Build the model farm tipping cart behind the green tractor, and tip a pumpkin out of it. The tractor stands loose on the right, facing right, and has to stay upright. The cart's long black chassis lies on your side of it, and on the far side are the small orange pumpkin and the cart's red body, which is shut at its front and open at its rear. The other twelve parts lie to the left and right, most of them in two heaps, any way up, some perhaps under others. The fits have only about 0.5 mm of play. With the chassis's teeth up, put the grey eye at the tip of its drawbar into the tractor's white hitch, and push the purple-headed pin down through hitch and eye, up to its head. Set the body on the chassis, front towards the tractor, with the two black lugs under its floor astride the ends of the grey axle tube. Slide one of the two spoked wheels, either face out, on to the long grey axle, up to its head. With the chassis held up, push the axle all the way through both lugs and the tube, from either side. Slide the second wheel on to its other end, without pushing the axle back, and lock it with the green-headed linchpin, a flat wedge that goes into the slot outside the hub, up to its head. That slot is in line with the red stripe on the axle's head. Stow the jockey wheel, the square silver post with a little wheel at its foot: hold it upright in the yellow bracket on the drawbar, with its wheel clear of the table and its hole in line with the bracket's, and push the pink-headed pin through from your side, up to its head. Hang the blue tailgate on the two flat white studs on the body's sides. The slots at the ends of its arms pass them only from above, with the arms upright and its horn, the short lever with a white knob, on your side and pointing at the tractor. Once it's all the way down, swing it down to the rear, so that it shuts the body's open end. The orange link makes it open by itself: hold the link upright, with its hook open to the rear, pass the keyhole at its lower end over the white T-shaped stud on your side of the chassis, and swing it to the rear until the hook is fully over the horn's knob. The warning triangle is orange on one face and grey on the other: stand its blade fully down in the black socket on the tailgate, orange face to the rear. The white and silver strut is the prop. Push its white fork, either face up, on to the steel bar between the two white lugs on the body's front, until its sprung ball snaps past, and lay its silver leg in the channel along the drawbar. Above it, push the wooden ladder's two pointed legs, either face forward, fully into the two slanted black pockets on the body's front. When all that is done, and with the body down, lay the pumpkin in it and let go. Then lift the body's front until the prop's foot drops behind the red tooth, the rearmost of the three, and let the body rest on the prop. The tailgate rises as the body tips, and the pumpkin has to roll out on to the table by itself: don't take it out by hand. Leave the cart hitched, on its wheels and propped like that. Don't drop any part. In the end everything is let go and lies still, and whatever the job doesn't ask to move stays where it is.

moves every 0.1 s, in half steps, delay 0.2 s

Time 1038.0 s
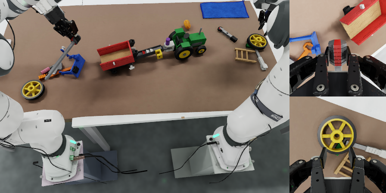C563 R664701451512599503536499407046e610591348 L419685420544587477584451476033e397588321

L506478474468448500490
L506478476466448500490
L506476476466448500490
L506476476466450500490
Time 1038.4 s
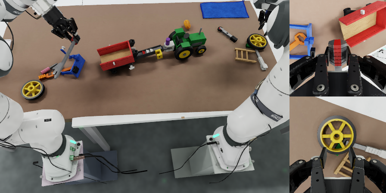C563 R664701451512599503536499407046e610591348 L420683418550584478586450503033e396588320

L506476476464450498490
L508476476464450498490
L507476478462450498490
L507476478462450498490
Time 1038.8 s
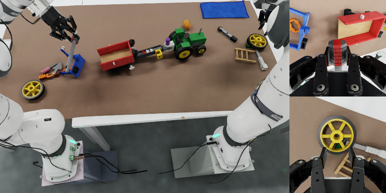C563 R664701451512599504536499407046e610591348 L420681417555581478583451527033e396588319

L507478478462452498490
L507478478462452496490
L507484478462454496490
L507490480460454495490
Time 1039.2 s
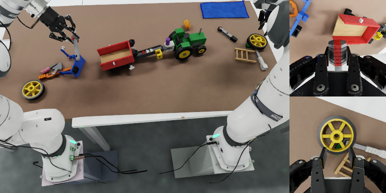C563 R664701451512599503536499407046e610591348 L421679415562576480571457556033e396588317

L507498480460454495490
L509506483458456493490
L509510483458456493490
L509512485458456493490
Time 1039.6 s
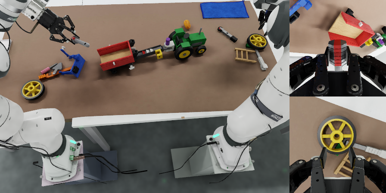C563 R664701451512599504536499407046e610591348 L422680414568571482556467576033e396588317

L509516489458456493490
L507518492458458493490
L506520494456458493490
L506522498456458491490
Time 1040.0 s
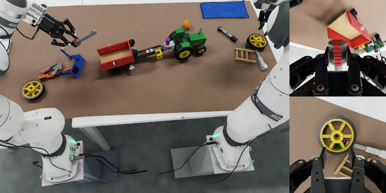C563 R664701451512599504536499407046e610591348 L423682412574565484538480591033e395588317

L506524500456460491490
L506528502456462491490
L506542504460468491490
L506550506466474492490
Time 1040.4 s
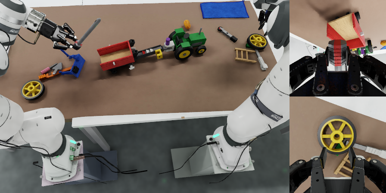C563 R664701451512599504536499407046e610591348 L424685411578561487521494598033e395588317

L503542508476482494490
L503540508482488495490
L503534508486492497490
L503530508488494497490
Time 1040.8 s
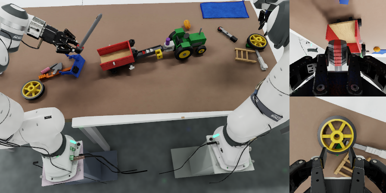C563 R664701451512599504536499407046e610591348 L424692411582557489509505599033e394588320

L503522508490496497490
L503520508490498497490
L505520508492498497490
L505522508492498497490
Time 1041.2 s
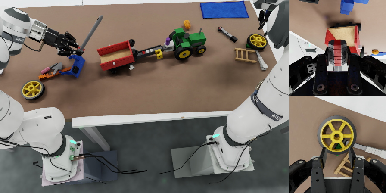C563 R664701451512599504536499407046e610591348 L424695411582557489508508599033e393589322

L506524506494500498490
L506524506494500498490
L508518507
L508514507
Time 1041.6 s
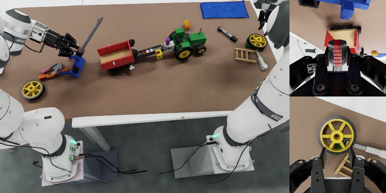C563 R664701451512599504536499407046e610591348 L423697411582557489507509599033e393589323

L508510507
L510508507
L510508507
L508506507
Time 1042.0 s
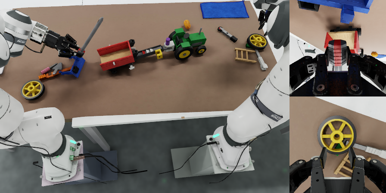C563 R664701451512599504536499407046e610591348 L423698411582557489506509599033e392589324

L508504507
L503502508
L499498508
L497496508
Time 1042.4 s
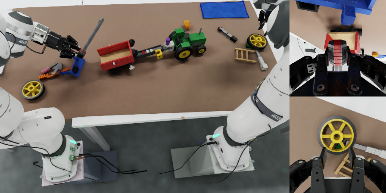C563 R664701451512599504536499407046e610591348 L425699411582556488507511599033e392589325

L496496506
L498496502
hold
L500498496
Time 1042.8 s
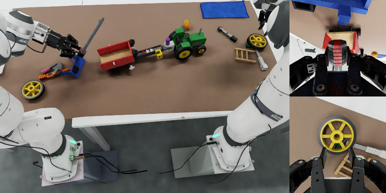C563 R664701451512599504536499407046e610591348 L424699412582556488507510599033e392590327

L500498496
L500498496
L500498496
L500498496
L500498496
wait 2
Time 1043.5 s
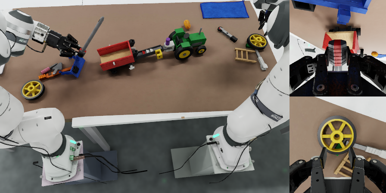C563 R664701451512599504536499407046e610591348 L424699412582555488507510599033e392590327

R502502500502500496500
R502506500505500490500
R502512500507500478500
R500518500512500471500
R498522498514498465500
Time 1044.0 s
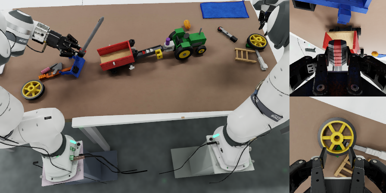C563 R665702451517598505536499407046e610591347 L425699412582555488507510599033e392590327

R498524498516498463500
R500520496514498469500
R502516496512500475500
R508510497509500479500
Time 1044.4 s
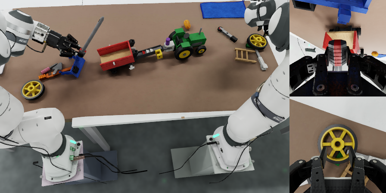C563 R664705452537592513537499407046e610590345 L425699412582555488507510599033e392590327

R512506499509502479500
R516510499510502475500
R516514501510502473500
R518518501507502478500
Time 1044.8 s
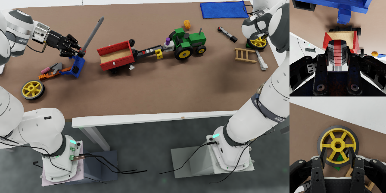C563 R664708452548586519537500407046e609590344 L425699412582555488507510599033e392590327

R520522503505502484500
R528522508501502488500
R533524510499502490500
R535528514499502490500
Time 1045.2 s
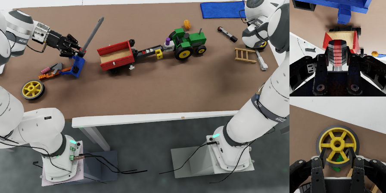C563 R663710451553582522537501407046e609590344 L425699412582555488507510599033e392590327

R535530514499502492500
R535530514497502492500
R537528514497502492500
R537524512497504492500
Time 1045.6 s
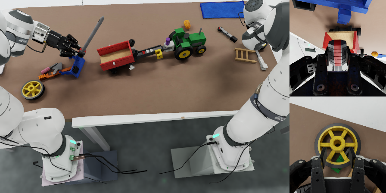C563 R663713451553582523538502407046e607590347 L425699412582555488507511599033e392590327

R539522515499504492500
R541522515499504492500
R541518515499504492500
R541516515499504492500
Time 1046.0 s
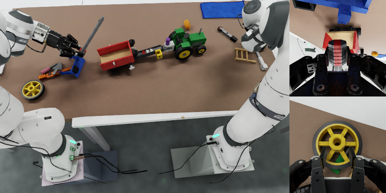C563 R663716451553581523538501408046e606592350 L425699412582555488507511599033e392590327

R541514517499504492500
R539510517499504492500
R539506517499504492500
R537504516499504492500
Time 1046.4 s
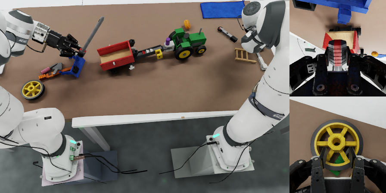C563 R663718450553581523538501407046e605592351 L425699412582555488507511599033e392590327

R537504516499504492500
R537504516499504492500
R533504516499502492500
R523506514496502494500
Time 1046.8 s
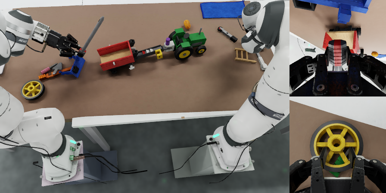C563 R664718451554581523537501407046e605593352 L424699412582556488507510599033e392590326

R511508509
R502508504
R496504500
R494500498
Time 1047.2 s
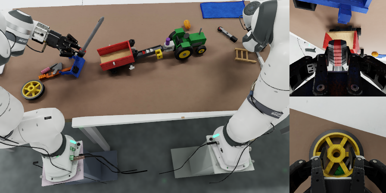C563 R669719453557579521536499407046e603595355 L424699412582556488507511599033e392590326

R496496496
R496496494
R496496494
R496496494
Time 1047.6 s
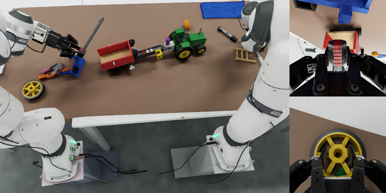C563 R668719453557579521536499407046e602595356 L424699412582556488507511599033e392590326

R496496494
R496496494
R496496494
R496496494500500502460
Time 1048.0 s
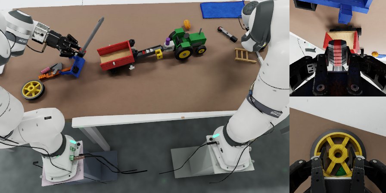C563 R668719453557579521536499407046e602595356 L424699412582556488507511599033e392590326

R496496494500500502460
R496498494500500502460
R497500492500500502465
R497500492500500500465
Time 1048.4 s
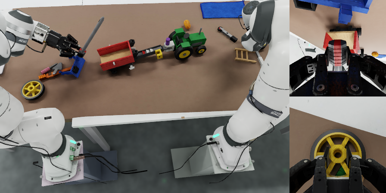C563 R668719453557580521537499407035e603595356 L424699412582556488507511599033e392590326

R498500494500500500465
R498500496
hold
hold
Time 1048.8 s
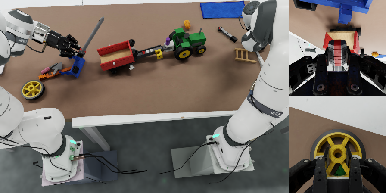C563 R668719453556580521536499407035e603595355 L424699412582556488507511599033e392590326

hold
R500490500
R500482500
R498460500
R496438502
R474424500502498502490
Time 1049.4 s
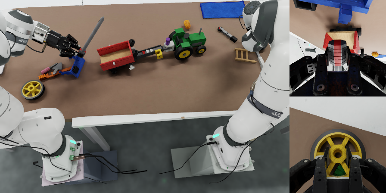C563 R668718452556580520536499407035e604594353 L424699412582556488507511599033e392590326

R454416497
R428426493504494506490
R413440488501494508490
R405452484501492510490
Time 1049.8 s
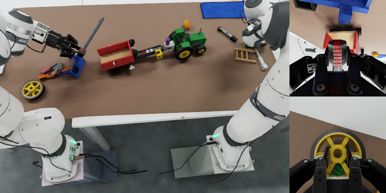C563 R665709452556580520535499407035e607591346 L424699412582556488507511599033e392590326

R405458484501494508490
R407462486501494508490
R407462486503496508490
R432472492504498506490
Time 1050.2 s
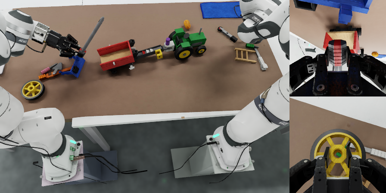C563 R652702450552582522539500408035e613587335 L424699412582556488507511599033e392590326

R431472489503500508490
R427472489503500508490
R413470488503502510490
R428476491503502508490
